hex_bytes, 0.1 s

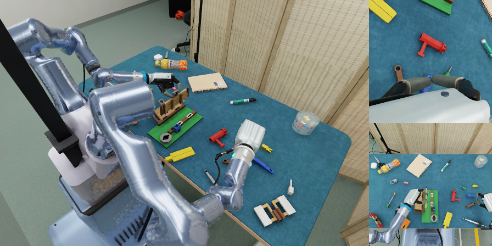R 203 616 505, -16 82 55, 47 -43 77, 0, tips -6 84 129, -3 110 135, -12 86 85, -30 85 81, -49 91 78. L -44 611 743, 61 58 -55, 68 -2 73, 30, tips -8 69 134, -6 122 142, 5 86 86, 23 87 81, 41 93 79. Camera 780, 0 73 68, 100 0 0

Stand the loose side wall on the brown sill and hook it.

800800800800800800FFF80080080080080080080080080080080080080080080080C7F087D7F17AC7E9FFF800800800800800800800800800800800800800800800
